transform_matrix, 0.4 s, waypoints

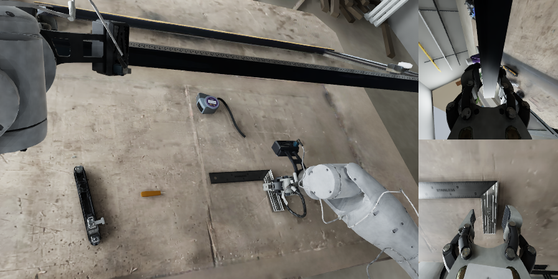R 399 -323 27, 34 1 -94, 1 -100 0, 62. L 521 263 374, 80 -1 -60, -60 -2 -80, 33. Camera 147 196 731, 47 -39 -79, -20 -92 33
right matrix: 0.939 0.009 0.343 0.399 0.008 -1.000 0.005 -0.323 0.343 -0.002 -0.939 0.027; gripper: 0.062
left matrix: 0.001 -0.600 0.800 0.521 -1.000 -0.019 -0.013 0.263 0.023 -0.800 -0.599 0.374; gripper: 0.033

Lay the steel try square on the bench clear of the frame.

right matrix: 0.940 0.009 0.341 0.400 0.009 -1.000 0.003 -0.325 0.341 0.000 -0.940 0.014; gripper: 0.051
left matrix: -0.001 -0.601 0.799 0.521 -1.000 -0.019 -0.016 0.264 0.025 -0.799 -0.601 0.375; gripper: 0.000
